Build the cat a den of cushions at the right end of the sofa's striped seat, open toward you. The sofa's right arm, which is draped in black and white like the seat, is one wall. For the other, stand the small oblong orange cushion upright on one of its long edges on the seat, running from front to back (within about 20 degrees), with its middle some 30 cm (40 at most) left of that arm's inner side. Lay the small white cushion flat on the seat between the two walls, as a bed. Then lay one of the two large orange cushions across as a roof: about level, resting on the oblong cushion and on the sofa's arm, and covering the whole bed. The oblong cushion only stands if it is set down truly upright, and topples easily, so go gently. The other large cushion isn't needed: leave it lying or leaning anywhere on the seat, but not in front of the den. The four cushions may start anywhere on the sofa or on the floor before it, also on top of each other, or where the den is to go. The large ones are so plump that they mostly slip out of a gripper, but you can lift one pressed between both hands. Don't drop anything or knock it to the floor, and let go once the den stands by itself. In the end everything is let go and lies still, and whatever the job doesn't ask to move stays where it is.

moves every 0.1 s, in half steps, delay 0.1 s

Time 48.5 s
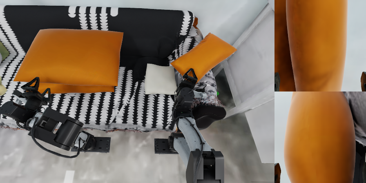C563 R574659357538503593499600497098 L381659341505507600500400507097

R504496497
R504498497
hold
hold
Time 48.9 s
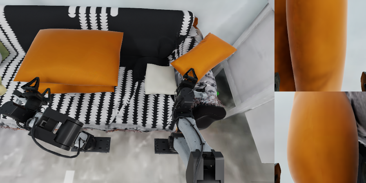C563 R574658357538502593499600498098 L381659341505507600500400507097

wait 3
R508500501
R514500502
R518500501
R525502502
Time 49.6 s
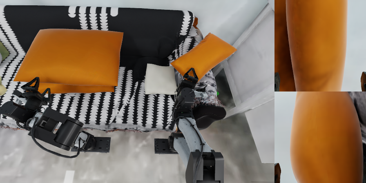C563 R574657357536501593498600500098 L381659341505507600500400507097

R526506500495506497500
R526510500493508497500
R528514498493510495500
R528514496491512495500
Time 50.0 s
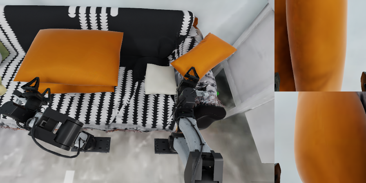C563 R574656358533500594497600502098 L381659341505507600500400507097

R528516496491514495500
R528518496491514493500
R528518496491514493500
R528516496491514493500
R528518496491514493500
R528518496491514493500
R528518496491514493500
R528518496489514494500
R528518496489514494500
R528518496491514493500
R522518499489514494500
R519518503489514494500
R513518506489514494500
R509518509491514495500
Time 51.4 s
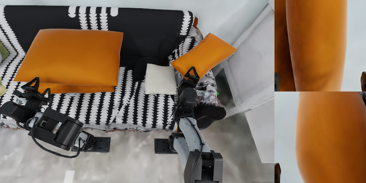C563 R574655358534499594497600502098 L381659341505507600500400507097

R503520510491512495500
R497528508490506497500
R495530507488502498500
R493530507488500500500
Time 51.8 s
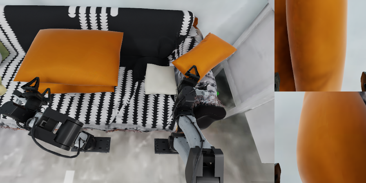C563 R576654359539497592499600504098 L381659341505507600500400507097

R491532507486500500500
R491532507486500500500
R491532507486498500500
R491532507488496500500
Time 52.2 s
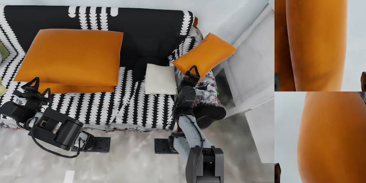C563 R576654359541497591500600503098 L381659341505507600500400507097

R491530505488496502500
R490528503490496501500
R494526501490496501500
R496524501492498501500
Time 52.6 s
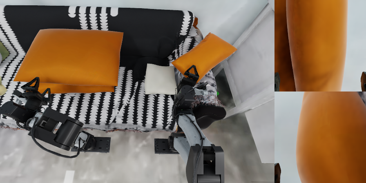C563 R575654359540498592501600501098 L381659341505507600500400507097

R496522501492498503500
R496520501492498503500
R498518500494498503500
R500516500
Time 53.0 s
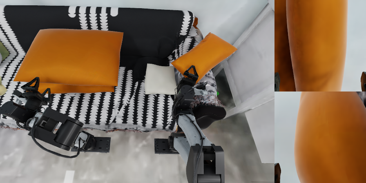C563 R575656360539500592500600500098 L381659341505507600500400507097

R500512498
hold
R502496498
R504492497
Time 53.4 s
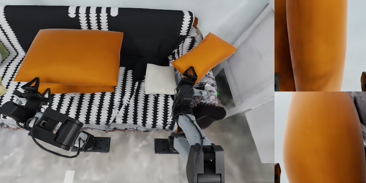C563 R574658360539504592499600496098 L381659341505507600500400507097

R502492498
R502492498
R502490498
R502486498
R502486498
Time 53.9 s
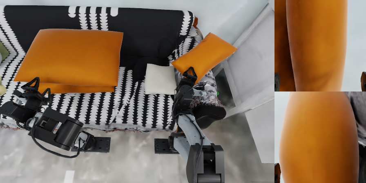C563 R574659360539505592499600495098 L381659341505507600500400507097

R502486500
R502486502506502499460
R501486504504502497460
R499492504502500500460
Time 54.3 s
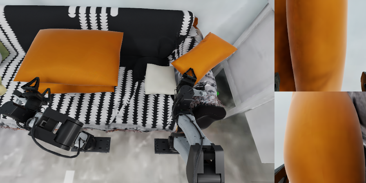C563 R575658359539502592499600498067 L381659341505507600500400507097

R499496504500500500460
R499496504500500500460
R499496504500500500460
R499486504
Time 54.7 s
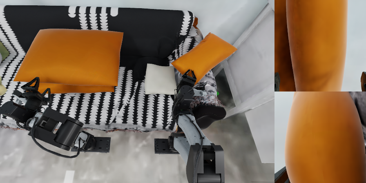C563 R575658359539502592499600498067 L381659341505507600500400507097

R497476505
R499460504
R499444504
R497428505
R496416503
R496424501508498499490
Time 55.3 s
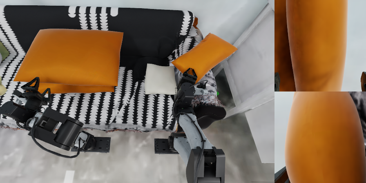C563 R575655360540508591499600492066 L381659341505507600500400507097

R494432501512498500490
R494440499514496500490
R494438501516496500490
R494438501516496500490
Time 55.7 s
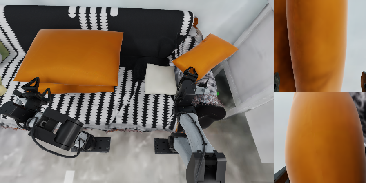C563 R575654360540509591499600490066 L381659341505507600500400507097

R494438501516496500490
R494442501518496499490
R494452501516496500490
R494470503510496499490
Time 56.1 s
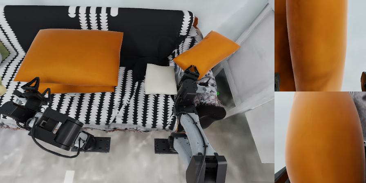C563 R575649360540505591499600494066 L381659341505507600500400507097

R495482505508498499490
R494486503506498499490
R496490503
R496492503
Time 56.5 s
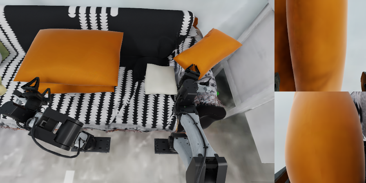C563 R575647360540504591500600496066 L381659341505507600500400507097

R498494502
R498498502
hold
R498504502
